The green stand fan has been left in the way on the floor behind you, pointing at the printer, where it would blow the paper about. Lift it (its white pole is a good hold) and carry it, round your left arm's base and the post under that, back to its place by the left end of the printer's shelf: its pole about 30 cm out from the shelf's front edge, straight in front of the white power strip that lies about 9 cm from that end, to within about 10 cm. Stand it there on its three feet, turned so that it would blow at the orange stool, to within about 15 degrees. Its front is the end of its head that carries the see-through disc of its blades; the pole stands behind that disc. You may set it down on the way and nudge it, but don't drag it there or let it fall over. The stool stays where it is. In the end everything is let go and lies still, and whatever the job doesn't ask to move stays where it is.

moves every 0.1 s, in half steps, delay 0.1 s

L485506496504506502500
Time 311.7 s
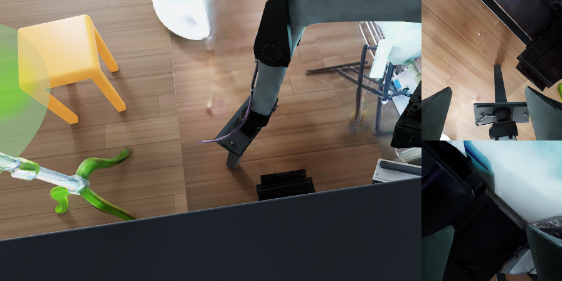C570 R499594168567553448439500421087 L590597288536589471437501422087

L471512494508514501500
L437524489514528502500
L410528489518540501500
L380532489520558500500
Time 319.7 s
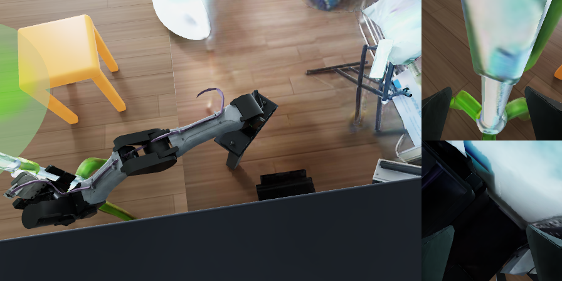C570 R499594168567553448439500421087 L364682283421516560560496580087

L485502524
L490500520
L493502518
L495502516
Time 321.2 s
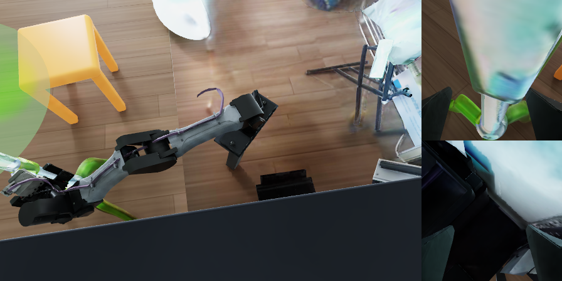C570 R499594168567553448439500420087 L362682285422516561561496579087

L497502510
hold
hold
hold
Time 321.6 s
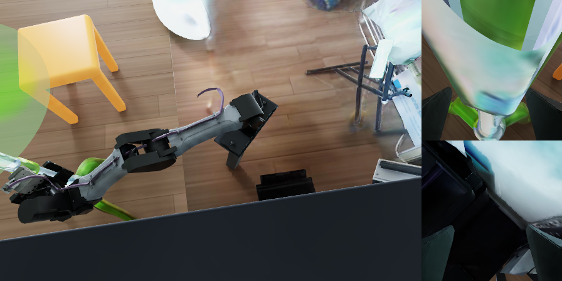C570 R499594168567553448439500420087 L362682286423516562562496578087

L500502500498500501460
L500502500498500501460
L500502500498500501460
L500502500498500501460
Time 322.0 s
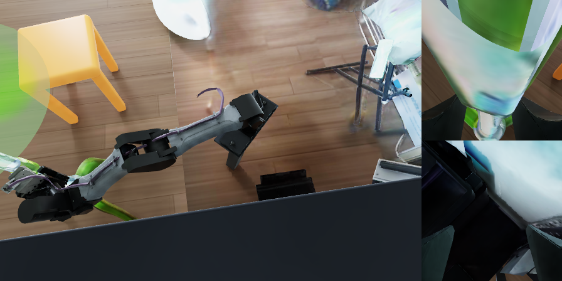C570 R499594168567553448439500420087 L362682287423516562562496578044

L499504496498498501460
L498504491499496498464
L498504494499496498464
L498504494497496500464
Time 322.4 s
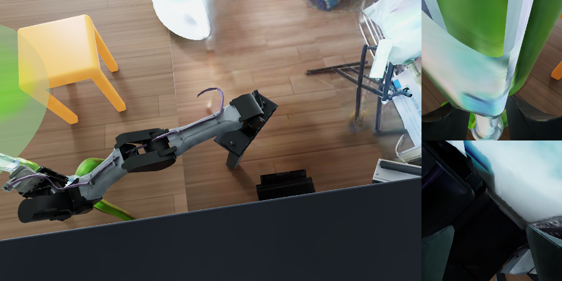C570 R499594168567553448439500420087 L362682287424515563563497577037

L488438491492500513490
L477374489487502527490
L476324491485504536490
L474272492481508544490
L481242494483508540490
L485210496484508539490
L492192503484508542490
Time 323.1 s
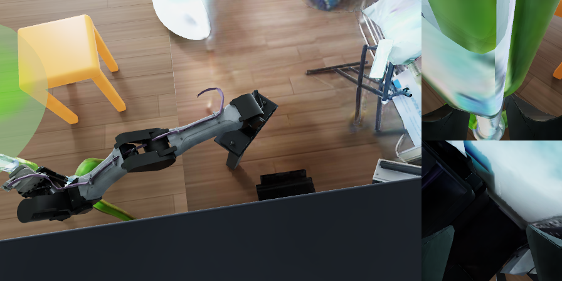C570 R499594168567553448439500420087 L362680287424516563563498577037

L498188511482508543490
L509214526482510543490
L520248540484512542490
L535294564487514537490
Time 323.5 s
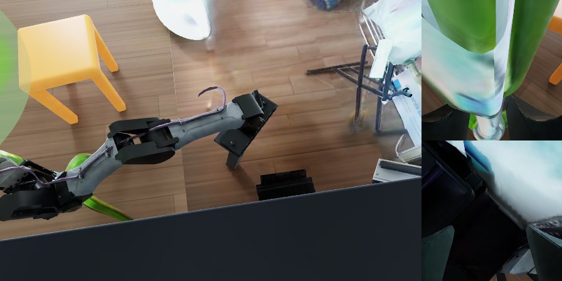C570 R499594168567553448439500420087 L363665287424515563563499577037

L548328581490514530490
L561350599492516526490
L568358609493516525490
L572354614493516528490
